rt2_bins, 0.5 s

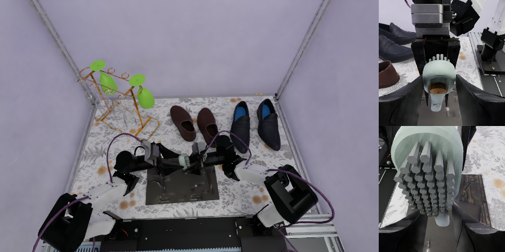R 218 9 162, -10 98 -14, 99 10 -1, 32. L 212 26 241, 8 -99 13, -100 -8 1, 43. Camera -123 -7 973, 56 -1 -83, -2 -100 0

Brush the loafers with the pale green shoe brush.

0 128 127 128 128 128 128 115 128 128 127 128 128 128 255
